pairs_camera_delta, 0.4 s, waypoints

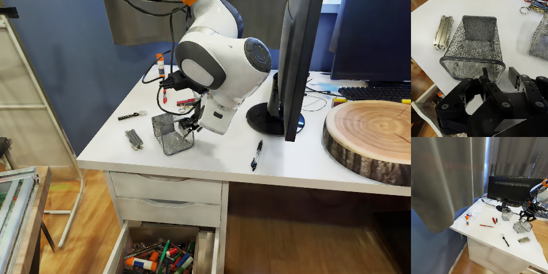R -39 -18 790, -39 39 83, 79 -33 52, 42. Camera 490, 0 -82 -57

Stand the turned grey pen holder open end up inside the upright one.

position x=-2 y=+10 z=+13 rotation rx=-1.0 ry=+1.4 rz=-1.1 grip=+1
